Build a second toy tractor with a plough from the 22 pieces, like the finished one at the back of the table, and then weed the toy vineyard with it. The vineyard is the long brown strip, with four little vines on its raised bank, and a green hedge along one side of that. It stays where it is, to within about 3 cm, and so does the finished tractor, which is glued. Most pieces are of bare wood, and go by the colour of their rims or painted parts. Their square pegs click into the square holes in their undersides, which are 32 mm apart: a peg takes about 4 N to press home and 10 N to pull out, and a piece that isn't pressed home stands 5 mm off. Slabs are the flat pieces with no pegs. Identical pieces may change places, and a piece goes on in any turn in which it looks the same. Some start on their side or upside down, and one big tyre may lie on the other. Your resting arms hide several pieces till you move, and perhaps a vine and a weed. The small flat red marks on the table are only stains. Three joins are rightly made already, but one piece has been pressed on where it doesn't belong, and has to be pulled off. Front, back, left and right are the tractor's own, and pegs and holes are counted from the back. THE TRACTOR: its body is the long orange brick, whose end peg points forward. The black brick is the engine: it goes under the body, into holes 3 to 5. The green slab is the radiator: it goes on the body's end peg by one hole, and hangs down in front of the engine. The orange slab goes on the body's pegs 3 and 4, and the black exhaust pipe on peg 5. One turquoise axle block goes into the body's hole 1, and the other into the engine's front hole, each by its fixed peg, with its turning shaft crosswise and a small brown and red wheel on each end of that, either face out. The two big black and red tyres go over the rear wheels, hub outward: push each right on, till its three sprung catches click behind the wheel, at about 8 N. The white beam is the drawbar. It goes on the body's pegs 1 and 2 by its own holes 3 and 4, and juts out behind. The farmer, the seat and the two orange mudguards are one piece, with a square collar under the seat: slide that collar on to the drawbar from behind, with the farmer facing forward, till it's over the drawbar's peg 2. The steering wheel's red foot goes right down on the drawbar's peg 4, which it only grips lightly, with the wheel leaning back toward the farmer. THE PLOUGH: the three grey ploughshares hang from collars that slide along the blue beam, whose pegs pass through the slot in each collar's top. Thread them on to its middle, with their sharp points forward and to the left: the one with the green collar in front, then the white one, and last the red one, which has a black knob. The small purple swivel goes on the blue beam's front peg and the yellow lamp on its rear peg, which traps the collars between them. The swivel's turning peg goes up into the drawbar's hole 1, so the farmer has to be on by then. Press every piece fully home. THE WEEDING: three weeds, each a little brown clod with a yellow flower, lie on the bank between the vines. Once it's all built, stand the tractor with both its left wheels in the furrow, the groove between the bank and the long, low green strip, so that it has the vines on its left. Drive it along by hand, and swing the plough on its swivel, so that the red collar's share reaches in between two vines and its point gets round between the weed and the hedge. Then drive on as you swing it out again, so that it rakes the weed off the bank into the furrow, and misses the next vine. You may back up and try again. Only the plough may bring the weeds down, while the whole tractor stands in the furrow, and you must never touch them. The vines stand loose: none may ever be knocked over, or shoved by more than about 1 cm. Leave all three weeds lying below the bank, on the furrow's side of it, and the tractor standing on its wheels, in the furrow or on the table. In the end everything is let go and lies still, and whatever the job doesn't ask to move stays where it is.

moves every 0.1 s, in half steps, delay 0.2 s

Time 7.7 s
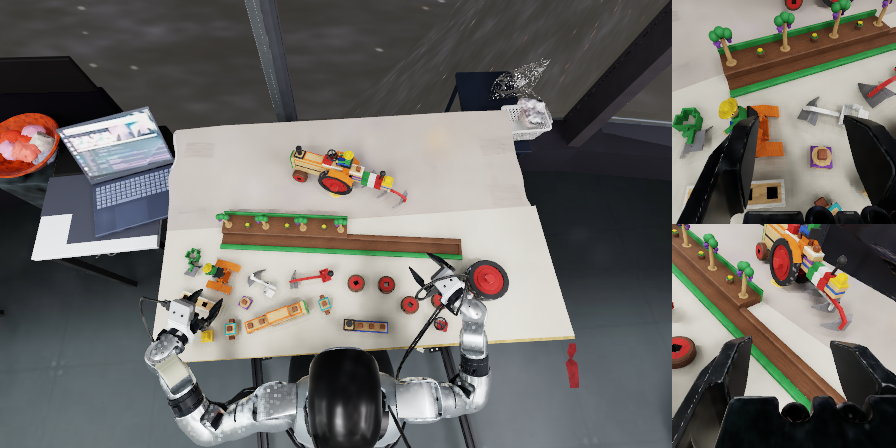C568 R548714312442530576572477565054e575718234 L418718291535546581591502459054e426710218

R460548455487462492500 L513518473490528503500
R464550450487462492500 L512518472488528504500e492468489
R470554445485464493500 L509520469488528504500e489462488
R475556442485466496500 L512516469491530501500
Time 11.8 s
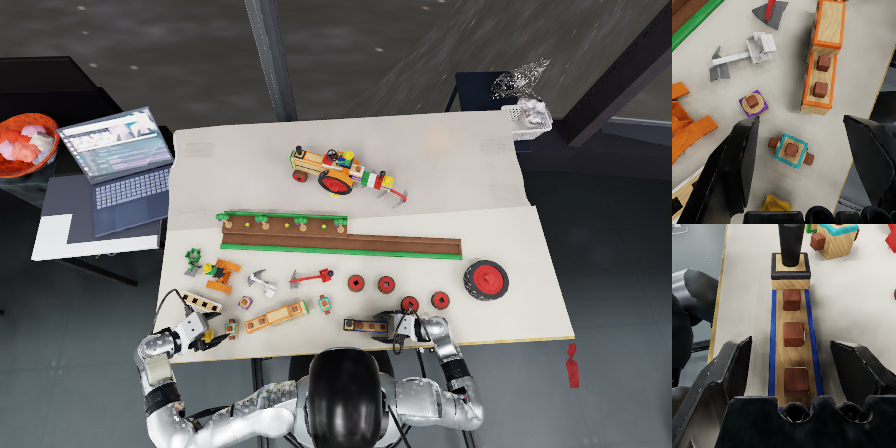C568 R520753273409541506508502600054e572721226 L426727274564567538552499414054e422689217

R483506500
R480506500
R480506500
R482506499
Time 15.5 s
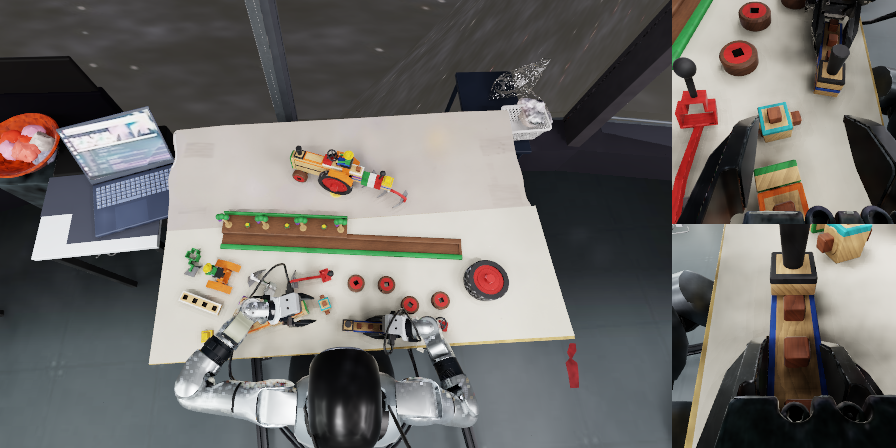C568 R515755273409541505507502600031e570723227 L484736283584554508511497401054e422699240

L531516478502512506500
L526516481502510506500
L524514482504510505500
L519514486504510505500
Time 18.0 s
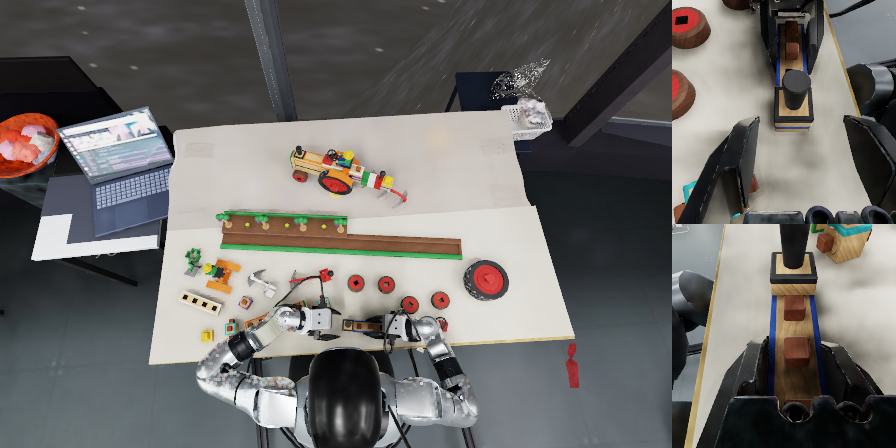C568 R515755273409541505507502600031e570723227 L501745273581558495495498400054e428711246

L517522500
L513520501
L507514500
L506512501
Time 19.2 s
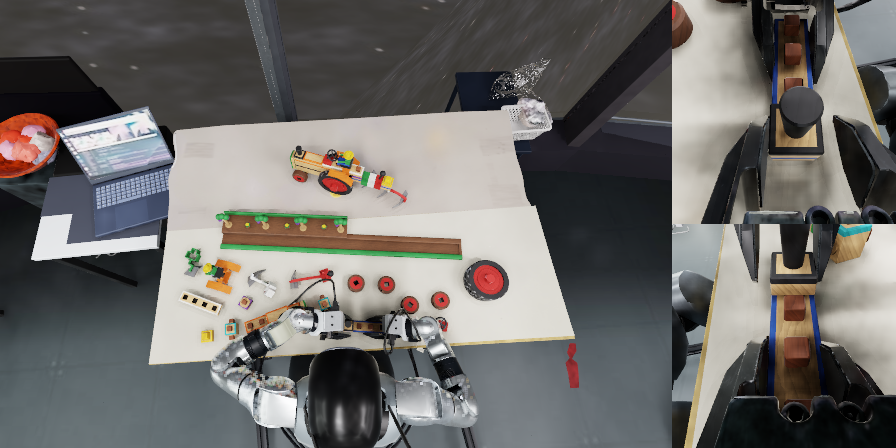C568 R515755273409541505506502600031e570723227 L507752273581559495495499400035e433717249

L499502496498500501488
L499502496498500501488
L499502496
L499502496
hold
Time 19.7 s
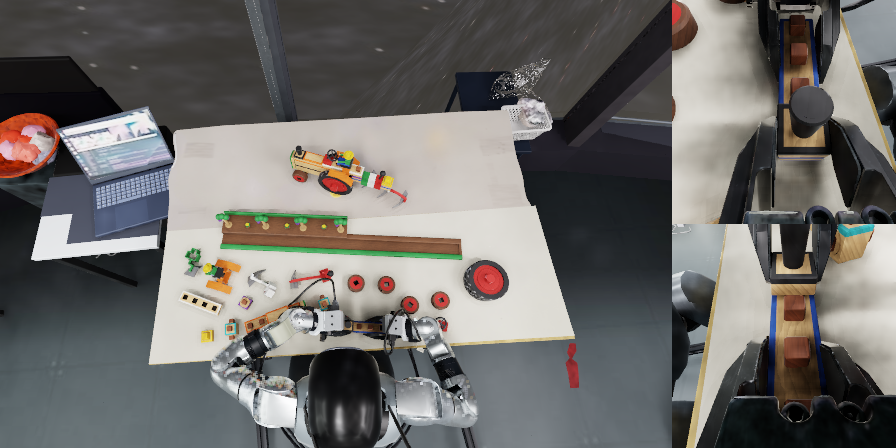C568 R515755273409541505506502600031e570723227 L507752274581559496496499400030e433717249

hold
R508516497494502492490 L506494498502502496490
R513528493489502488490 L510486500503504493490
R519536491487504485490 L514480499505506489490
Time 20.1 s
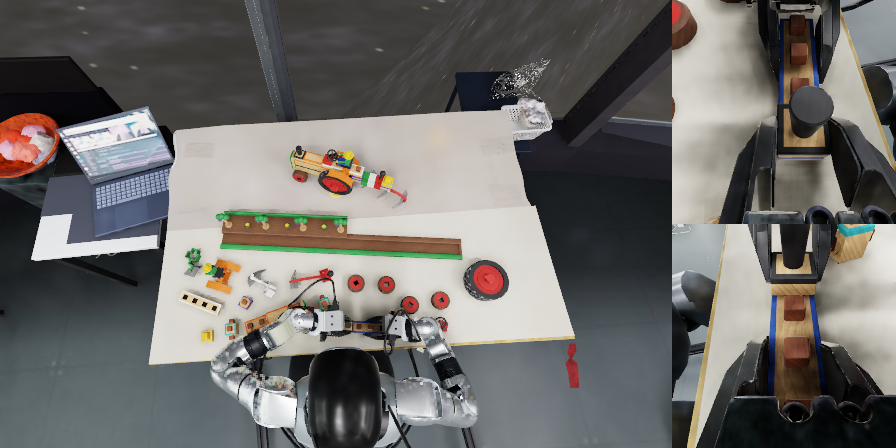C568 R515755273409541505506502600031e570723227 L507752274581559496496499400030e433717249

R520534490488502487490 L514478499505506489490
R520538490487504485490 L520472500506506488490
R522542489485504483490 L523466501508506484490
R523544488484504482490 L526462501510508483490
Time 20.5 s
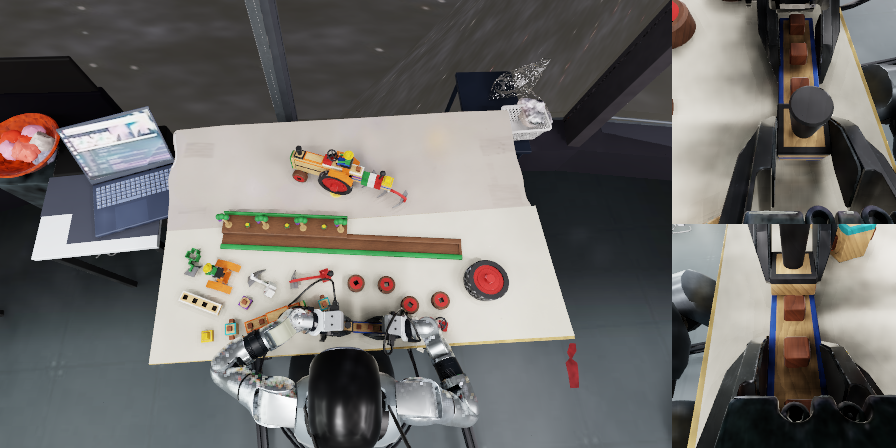C568 R515755273409541504506502600031e570723227 L507752273581559496495499400030e433717249

R525548487483504480490 L528458502510508480490
R527548486483504480490 L528458502511508482490
R527548486483504480490 L530454503510508480490
R525546487483506480490 L532450504514510478490
R527546486483506480490 L534448503514510478490
R526546488483506480490 L534450503514510478490
R526546488484504482490 L534450503514510478490
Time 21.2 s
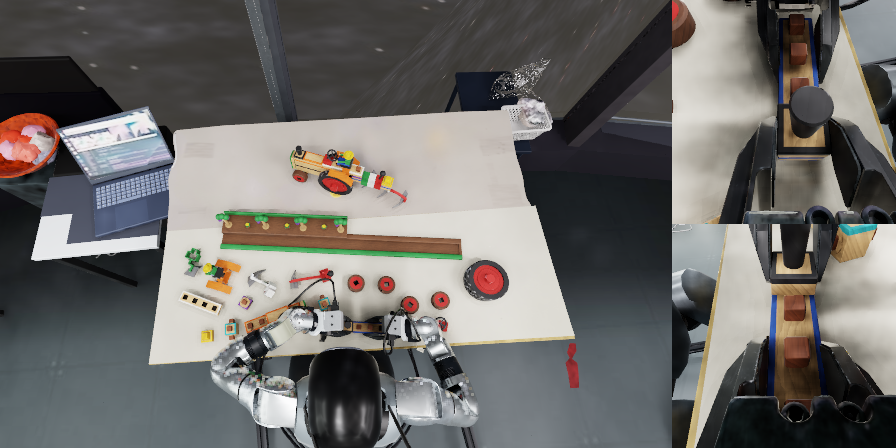C568 R515755273409542504506502600031e571723228 L507752273581559496495499400030e433717249

R525546487484504482490 L534450503512510479490
R527546486483504480490 L534450503512510479490
R527546486481506481490 L533452501512510479490
R525546487481506481490 L533452501514508478490
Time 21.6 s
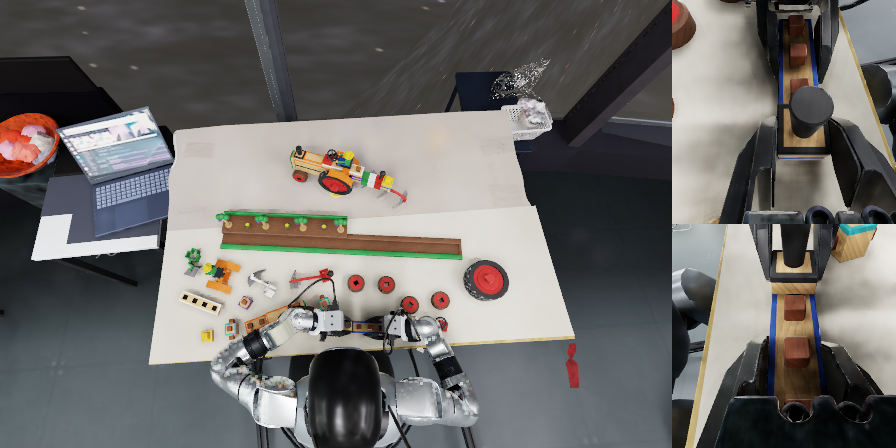C568 R515755273409542504505502600031e571723228 L507752274581559495495499400030e433717249

R525546487481506481490 L533452501512508479490
R525546487481506481490 L530454500512508479490
R500500500500500500490 L500500500500500500490
R500500500 L500500500500500500490
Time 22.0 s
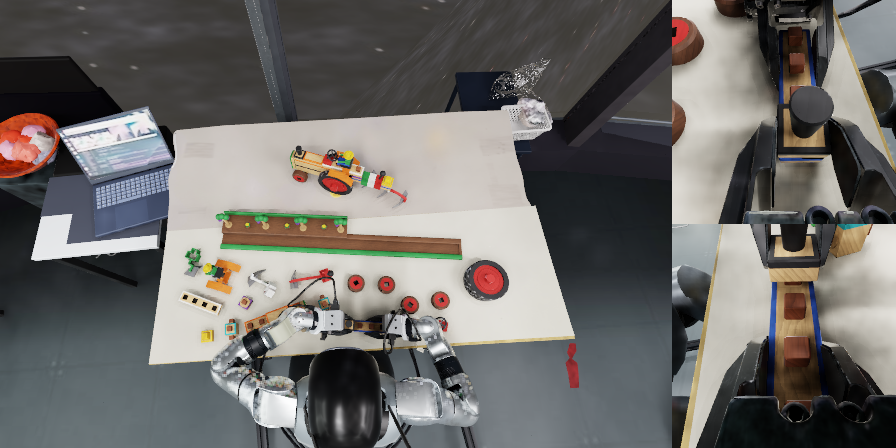C568 R516756274410543505507502600031e571723228 L511747273585553495491504400030e433717249

R503500498 L504496499
R505504496 L510490497503502493490
R505506496 L498502504
R504506495 L495504504
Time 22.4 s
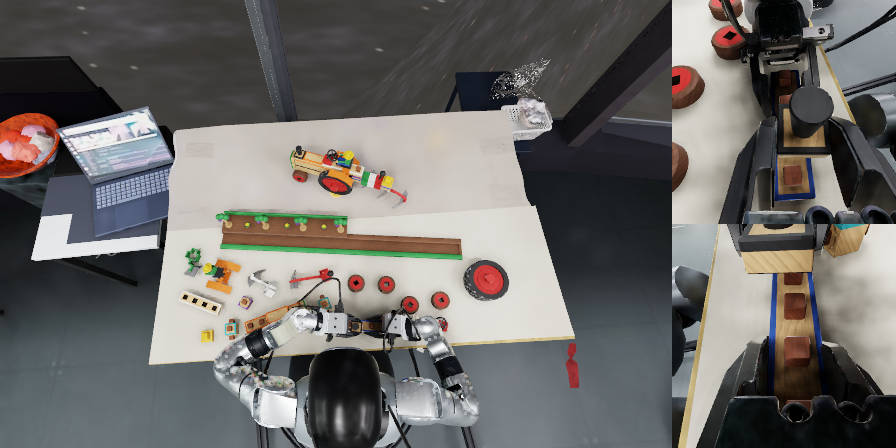C568 R516756274410543506507502600031e571723228 L514744272587548493488506401030e434718250

R504506495 L495506504
R504506495 L495506504
R504506495 L495506504
R499500496498500501516 L495504504
R496492495500498503516 L497504502
R496494498501498502511 L498504501
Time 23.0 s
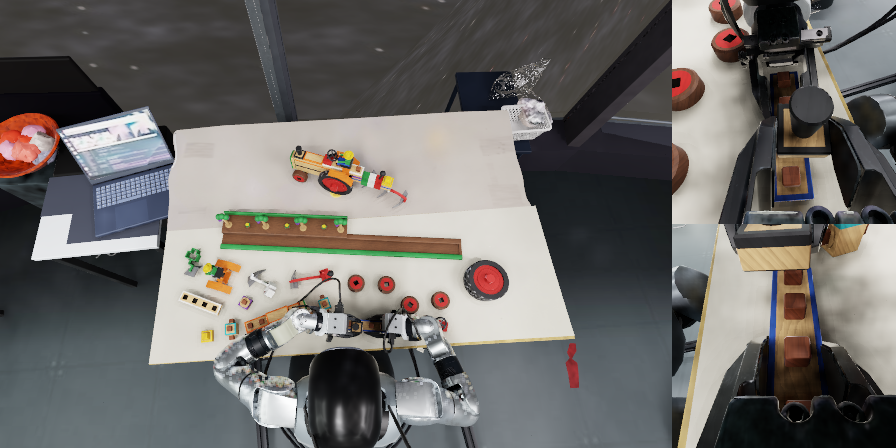C568 R516756274410543506507502600033e571723228 L513743272587548493488506401030e434718250

R497494500
R502478499
R507462500
R506444501504500505500 L486494508498494504490
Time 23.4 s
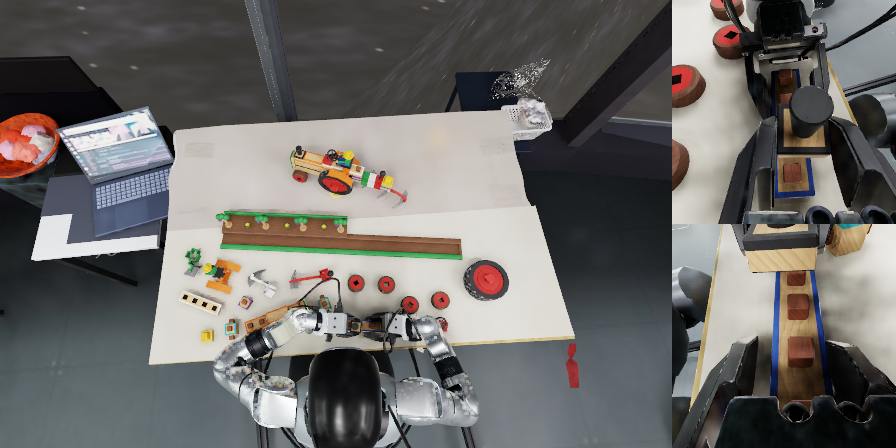C568 R516756274410544505507503600045e571722228 L513744272587548493489506401030e434718250

R502438503503500508500 L469488515495486506490
R487448509505498511538 L449474522493480507490
R475460516507496513538 L440466526492476506490
R469470518507496510523 L442466525494478505490
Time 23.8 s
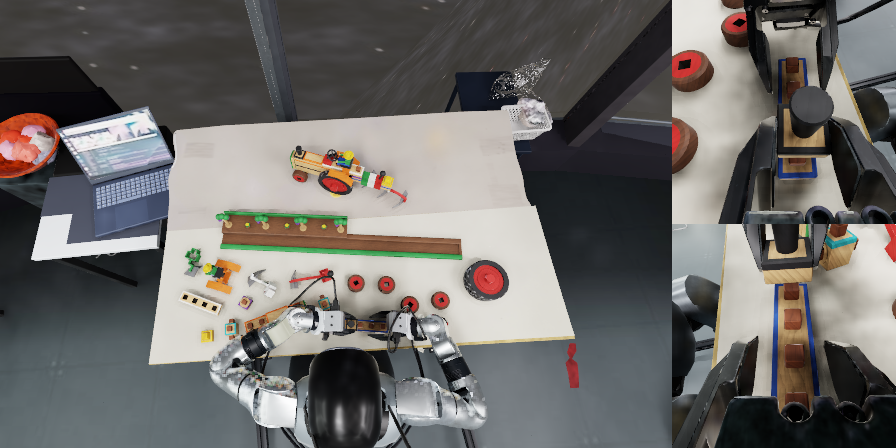C568 R518749274410543506508503600052e574720228 L509743274586552497494504400030e432715249

R454474518508494511505 L443462524494478502490
R442476522509492513500 L439458525496478501490
R436478524509490513500 L439458525496478501490
R432484522509488509500 L443454524499482498490
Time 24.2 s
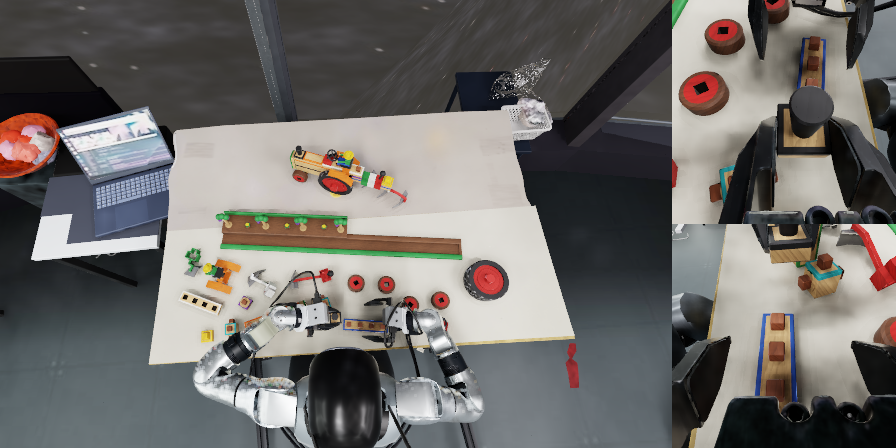C568 R512744278408538506506500600083e572721232 L497739279582556507509500400030e426708244

R425486520509488509500 L446452524501484494490
R424486518510488507500 L447456526502484496490
R423486514512486503500 L449460525505484494490
R420484509513484501500 L449464525506484495490
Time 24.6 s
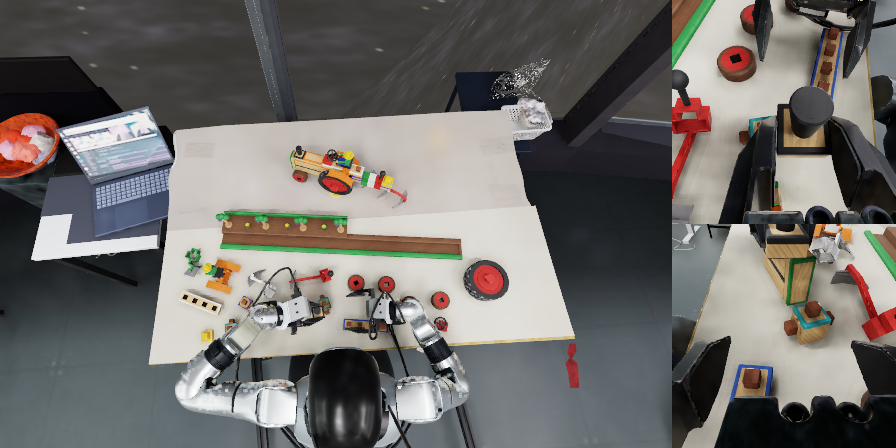C568 R500741283405532502501495600083e567726240 L486733282580558515521497402030e422699238

R422484505514482499500 L450468524508486497490
R451490501509488499500 L469472522509492499490
R459490498509488499500 L470486517507490500490
R458484496512488499500 L468500511504490499490
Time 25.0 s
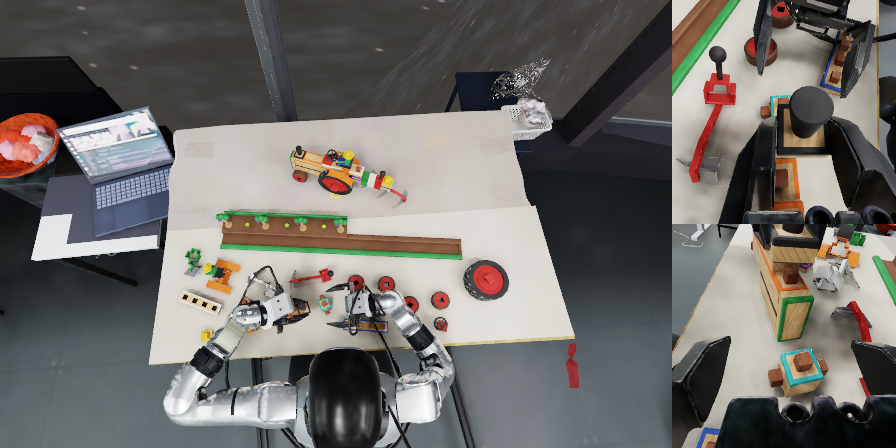C568 R487739285405532497493489599083e560728249 L477729284579557522529497404030e420692233

R453480497513488498500 L464508509502488503490
R460484497512490499500 L468504514505492504490
R468484496510490500500 L473504510505492504490
R478486496508492501500 L483506507504496502490
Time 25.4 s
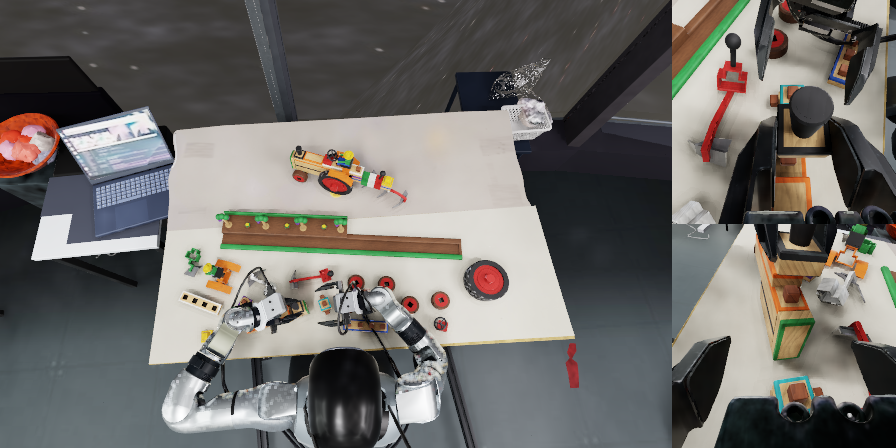C568 R481737285406534493487485598083e556728253 L473730284578557527534497406030e420692230

R488490497506496501500 L490510507
R490490497504496502500 L495512506
R490486497505496504500 L495516504
R490486497505496504500 L495518504
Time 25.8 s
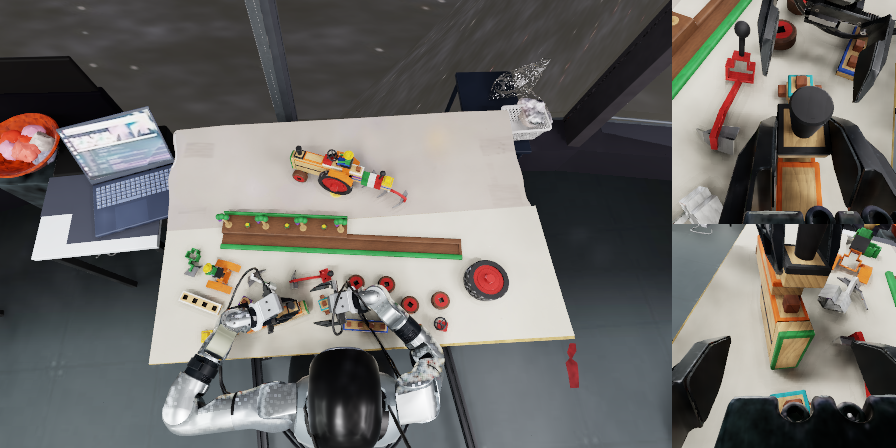C568 R479737285407536492485484598083e554728256 L471732285577557529536499407030e420693228

R492488496507496503500 L494514505
R493490497505496504500 L494508505
R495492496 L494502505
R497494500 L496500505
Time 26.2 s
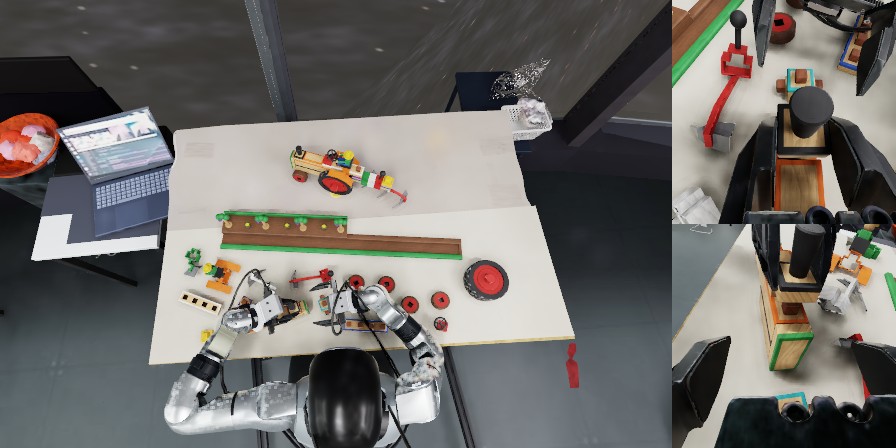C568 R478736285407535491484483597083e554728256 L470735285577557529536498407030e420694229

L496498505
L498498504
hold
hold
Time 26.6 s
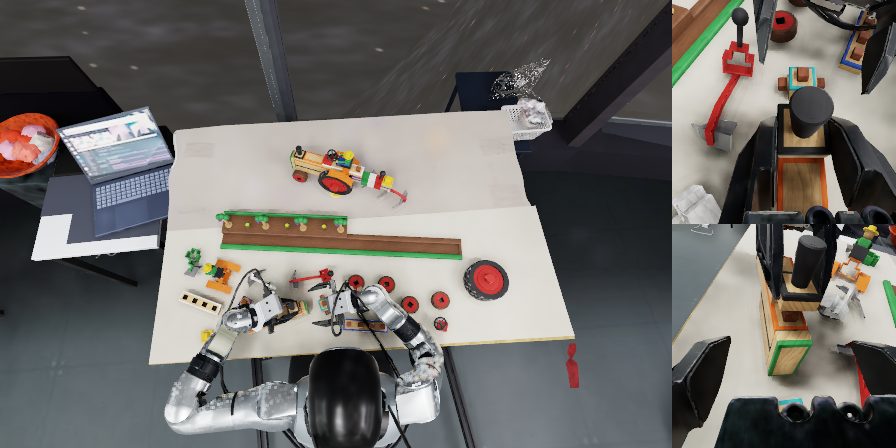C568 R478735285407534491484481597083e554728256 L470735285577557529536499407030e420694229

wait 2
L501500502
L503502500497500502490
L504506499
L502512496
L504510495
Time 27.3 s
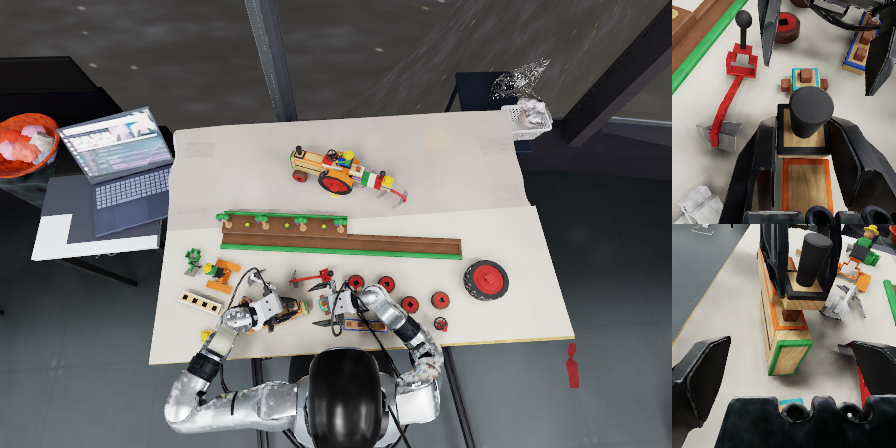C568 R478735285407534491484481597083e554728256 L470735286576558529536500407030e420694229

L502508496
L502506499
hold
hold
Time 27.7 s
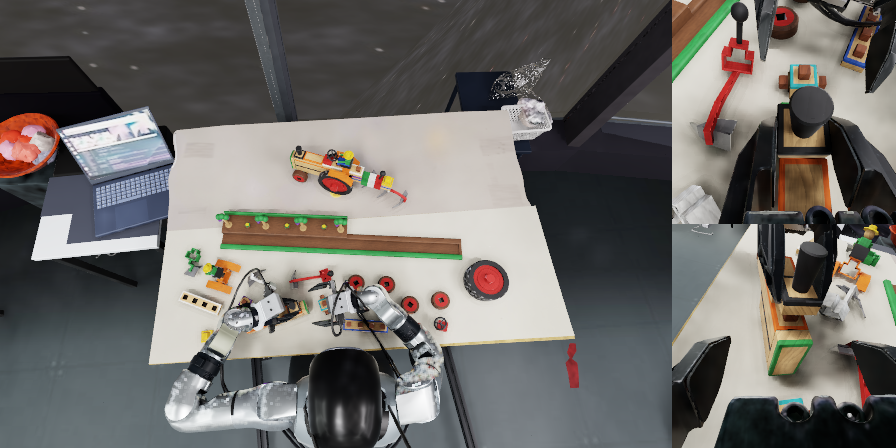C568 R478735285407535491484481597083e554728256 L470736285576558528536498407030e420694230

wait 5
L500500497
hold
L500502497
L502504499
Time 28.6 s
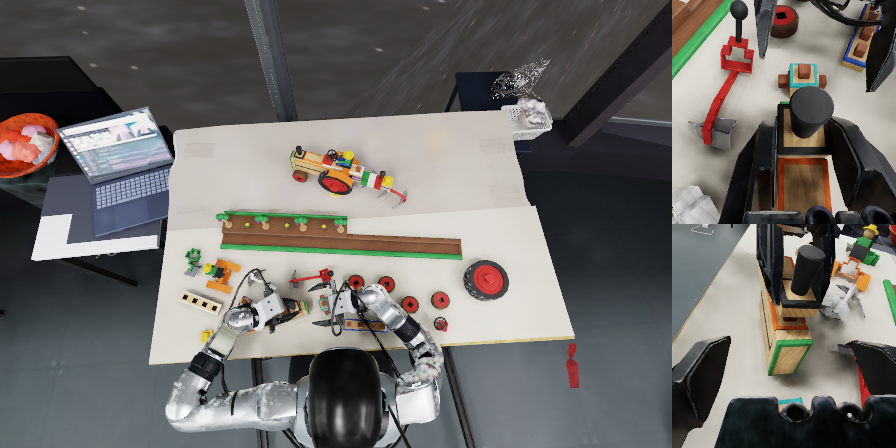C568 R478735285407535491484481597083e554728256 L470736285576558529537498407030e421695230

L502506499
L500508497
L499508498
L500508500
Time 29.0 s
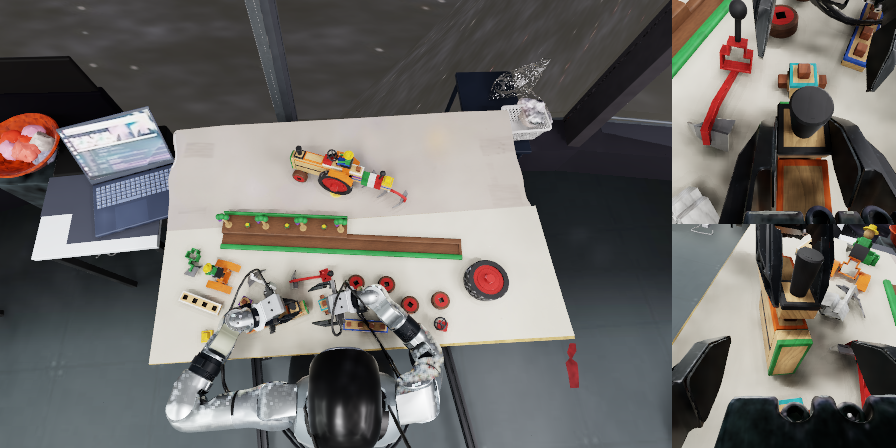C568 R478735285407535491484481597083e554728256 L471737285576558528536498407030e421695229

L500508500
L500508497
L499506498
hold
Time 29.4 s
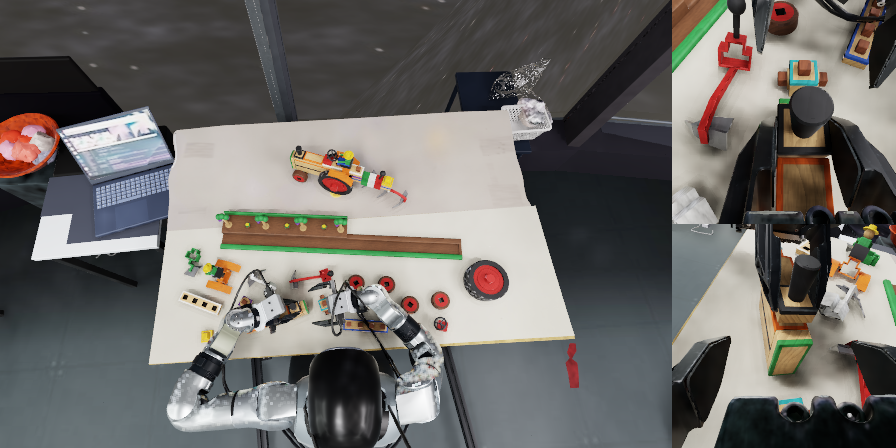C568 R478735285407535491484481597083e554728256 L471738285576558528536498407030e421696229

hold
hold
hold
L500506500
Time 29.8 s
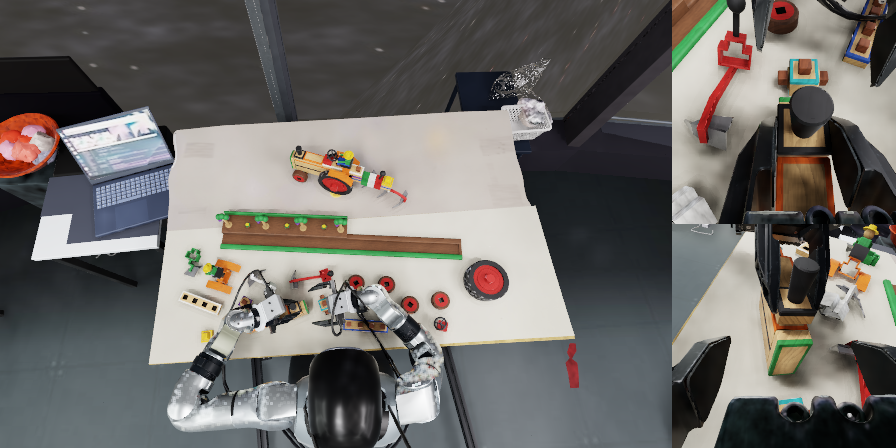C568 R478735285407535491484481597083e554728256 L471739285576558529536498407030e421697229

L500512500
L498516497497500502490
L493520493494498505490
L490524490490496507490
L486528488487496507490
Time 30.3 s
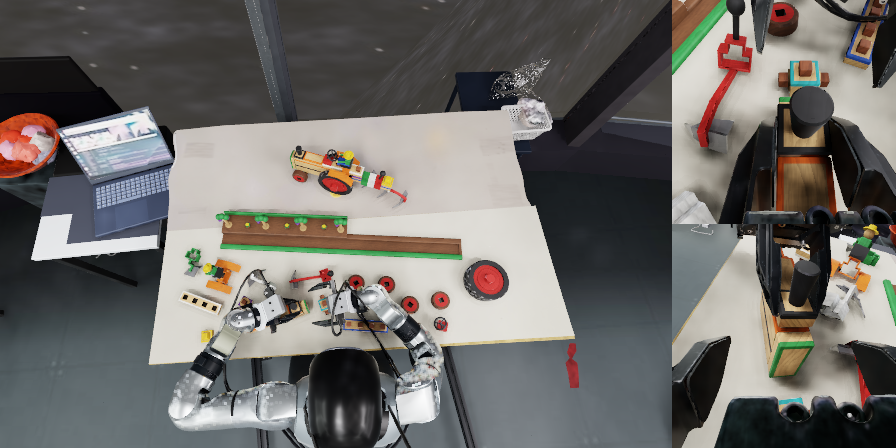C568 R478735285407535491484481597083e554728256 L471739286577557529535499406030e421697230

L486530488487496507490
L485530486486494508490
L488528484487496507490
L489528485487496507490
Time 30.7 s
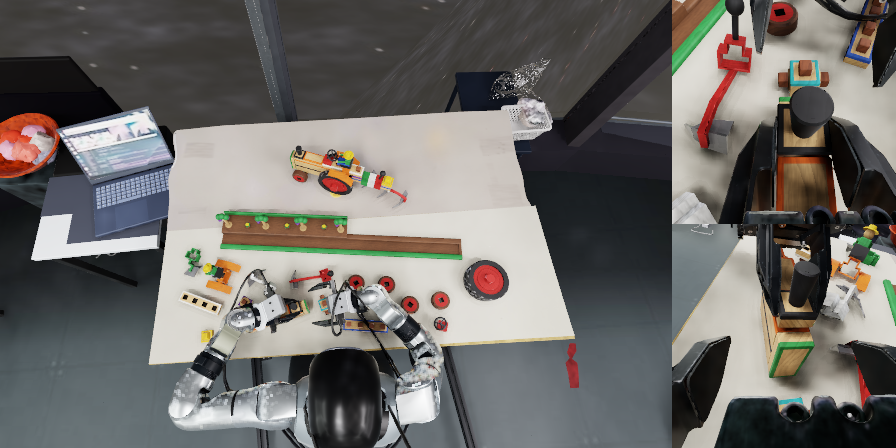C568 R478735285407534491484481597083e554728256 L471739286577557528535500406030e421697230

L489526488487494507490
L488526487487496507490
L492518489491496504490
L498508494496498501490
L502502496497498500490
L502498499500498500490
hold
L499504498
L499504498
L498504497
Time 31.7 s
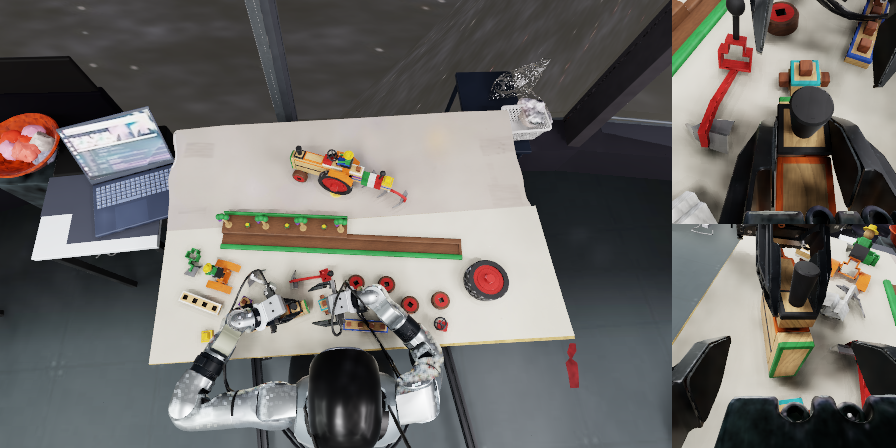C568 R478735285407534491484481597083e554728256 L471739286576558529535500406030e421697230

L498504497
L498504497
L499504498
L499504498
L499504498
L496512495494498502490
L493522493490498503490
L489528491486496505490
L486534488485496506490
L487534485483494510490
L485536483482494513490
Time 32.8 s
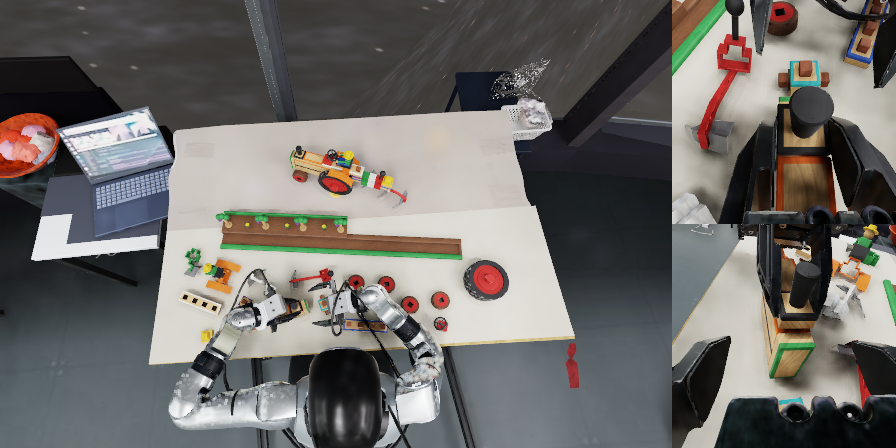C568 R478735285407534491484481597083e554728256 L471739286577558528535500406030e421697230

L485534483489494508490
L487530485493494500490
L487530485487494499490
L487530485478494501490
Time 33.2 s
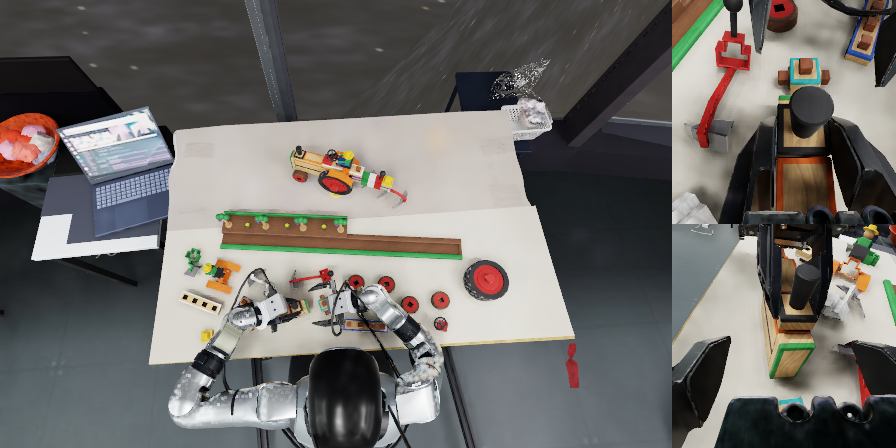C568 R478735285407534491484481597083e554728256 L471739286576559528534500406031e421697231

L493518490486496501490
L499506496497498502490
L503498498503500500490
L506494501503500498490
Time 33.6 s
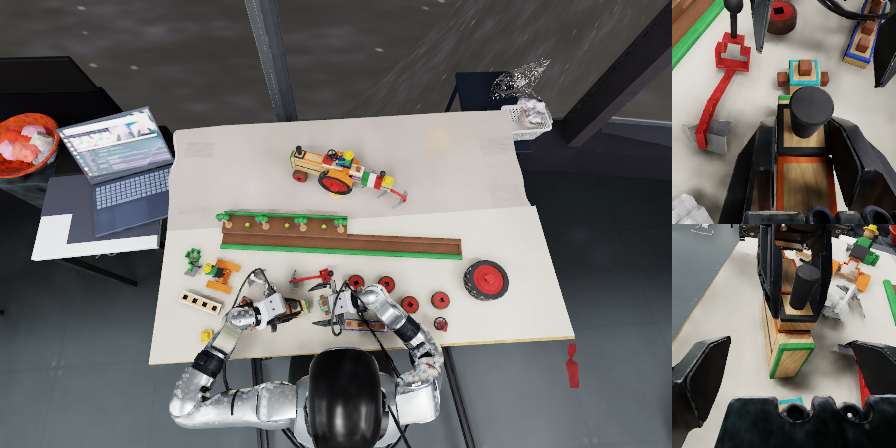C568 R478735285407534491484481597083e554728256 L471739286577558527535498406031e421698231

L501496502
hold
hold
hold
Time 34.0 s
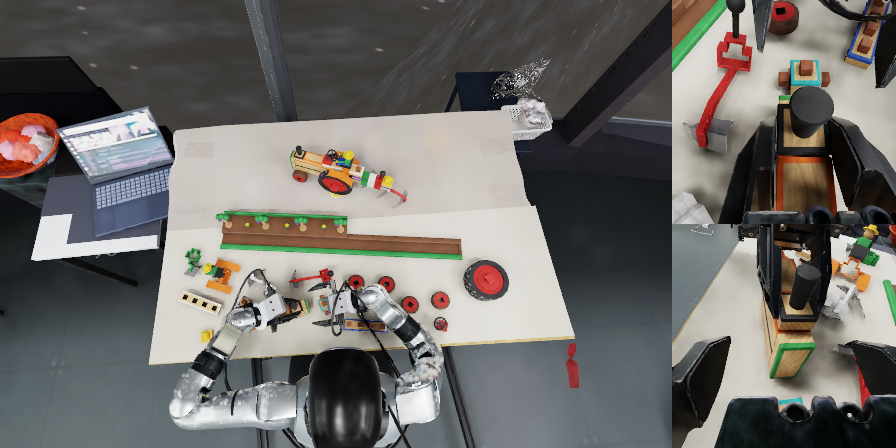C568 R478735285407534491484481597083e554728256 L471739286577558528536498407031e421698230

L495514496495498504490
L489526491490496507490
L485534486485496511490
L481542484482494513490
L479546481480494517490
L479546481481492519490
L479544481485492511490
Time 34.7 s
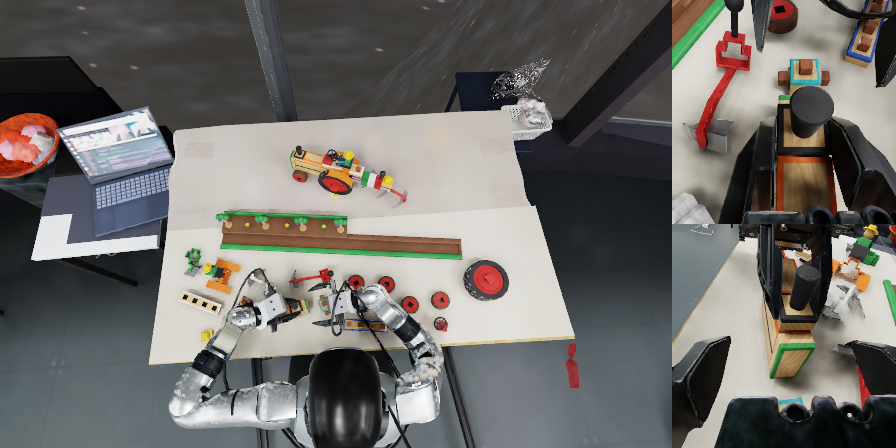C568 R478735285407534491484481597083e554728256 L471740286576559527535498406031e421697231

L481540481490492503490
L481540481482494503490
L481540481474494504490
L491522487484496505490
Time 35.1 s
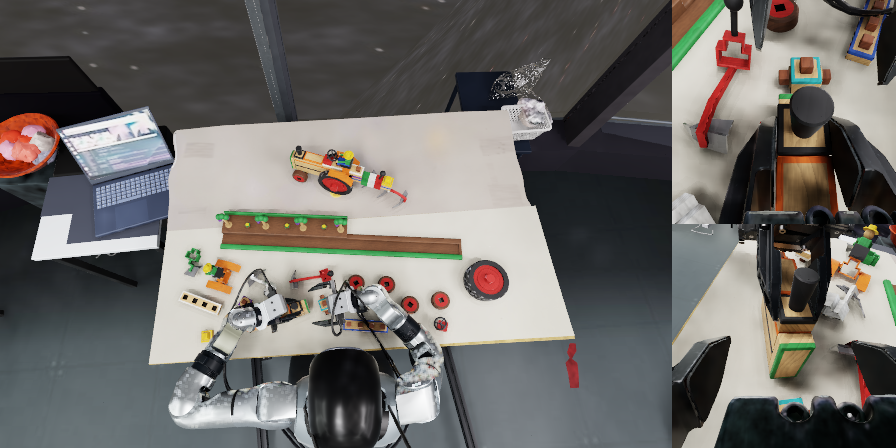C568 R478735285407534491484481597083e554728256 L471740286576558528535500406031e421697231

L501504494498496501490
L505494496503498500490
L508488501506502498490
L504490502
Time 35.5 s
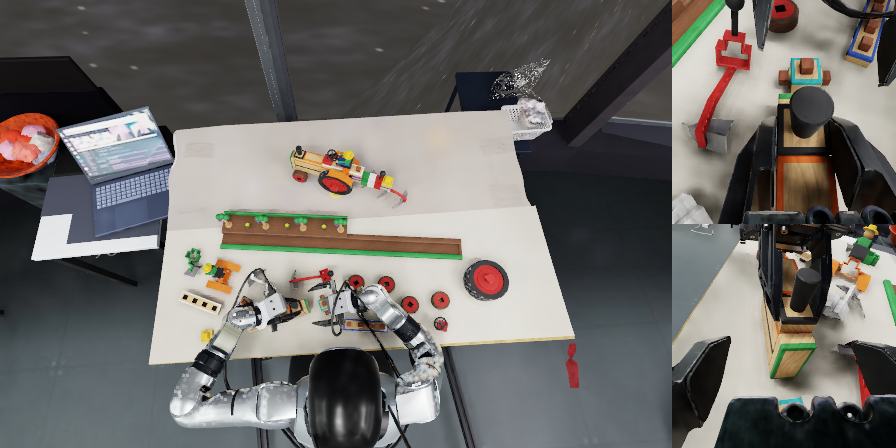C568 R478735285407534491484481597083e554728256 L471740286576558528535498406031e421698231

L503494500
L502496499
L503496500
L503496500
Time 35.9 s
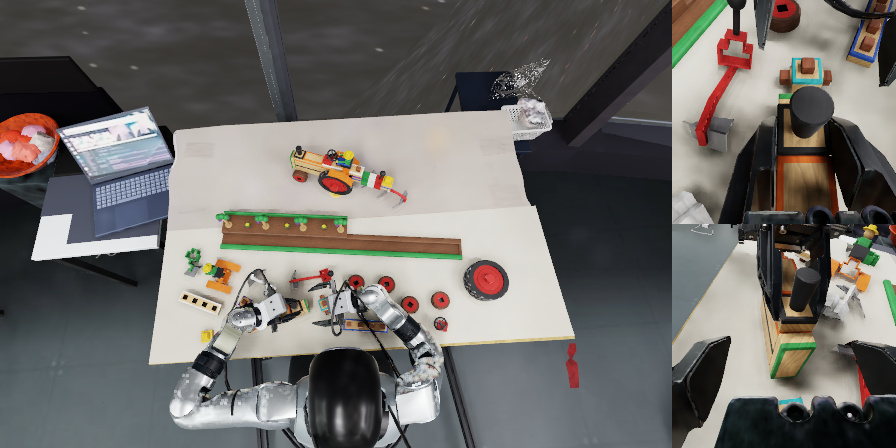C568 R478735285407534491484481597083e554728256 L471740286576558529536498407031e421698230

L503496500
L503496500
L503496500
hold
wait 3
